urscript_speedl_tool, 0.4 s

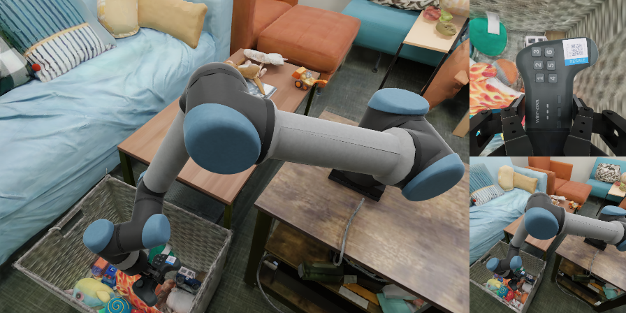R -188 932 373, 33 94 4, 86 -29 -43, 53. Camera 725, 5 71 70, 100 -7 0

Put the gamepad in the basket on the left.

speedl(in_tool([-0.046, -0.049, 0.190, 0.00, 0.00, 0.00]), a=5)
rq_move(213)
